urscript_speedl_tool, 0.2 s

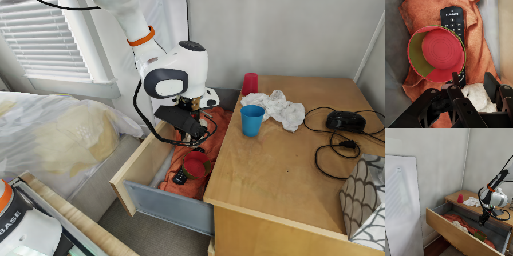R -61 455 545, -15 98 13, -82 -19 53, 38. Camera 423, -6 59 80, 100 9 0

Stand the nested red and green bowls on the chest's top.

speedl(in_tool([0.001, -0.004, 0.056, -0.02, 0.03, -0.09]), a=5)
rq_move(145)
